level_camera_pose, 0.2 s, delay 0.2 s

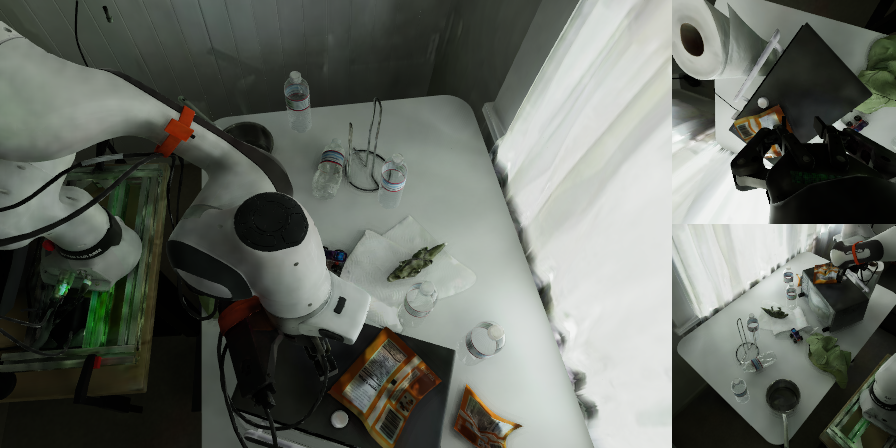R -25 711 137, 11 98 -17, -39 20 90, 52. Camera 1005, 0 89 46, 100 -1 0
R494678284511598483461520590052

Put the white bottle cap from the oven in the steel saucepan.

R497677275508599489445513583052
